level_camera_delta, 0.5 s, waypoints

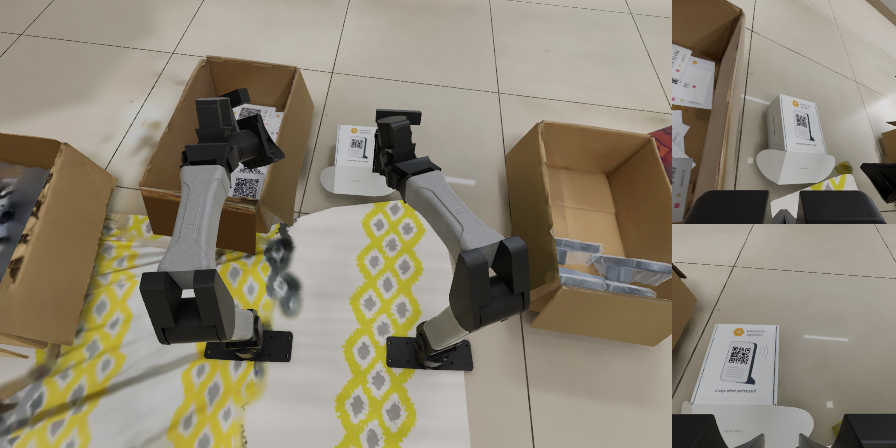R 145 701 561, 6 57 82, 100 -2 -6, 29. L -110 635 522, 46 53 71, 84 -51 -16, 0. Camera 878, 2 88 48, 100 -2 0

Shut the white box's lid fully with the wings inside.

R506473493506499501501 L500500500500500500500
